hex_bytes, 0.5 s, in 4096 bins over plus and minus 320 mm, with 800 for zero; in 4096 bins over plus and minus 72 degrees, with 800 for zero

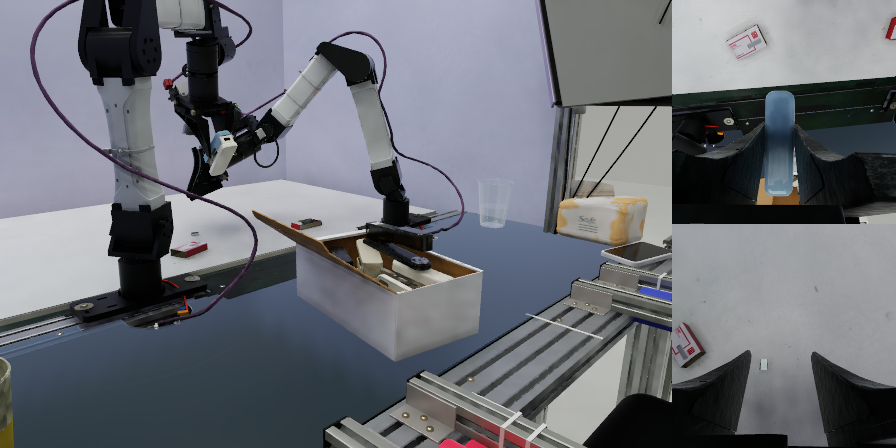R -340 234 1196, -81 42 -40, -40 8 91, 66. L -244 114 1031, -9 97 24, 77 -9 63, 28. Camera 331, 0 25 97, 100 0 0

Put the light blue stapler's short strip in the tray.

85574B7C57DB5FB78D4C861E9547696A88BFBBFFFF
